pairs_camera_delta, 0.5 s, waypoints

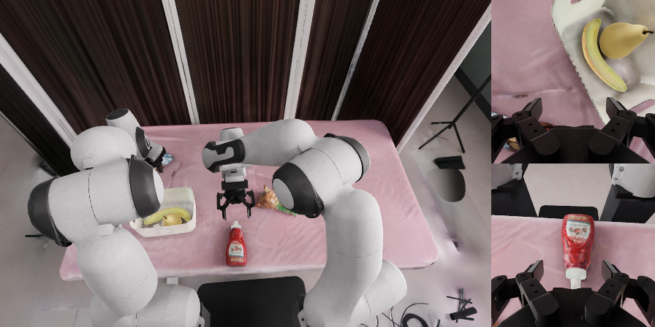R -33 200 1088, 6 98 21, -100 7 -5, 79. L -357 64 1135, 12 66 74, -34 72 -60, 85. Camera 1102, -2 -57 -82

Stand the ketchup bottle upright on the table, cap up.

R: position x=-8 y=+5 z=+0 rotation rx=-1.7 ry=+2.5 rz=+1.4 grip=-1 | L: position x=-6 y=-8 z=+9 rotation rx=+0.4 ry=-3.7 rz=-4.2
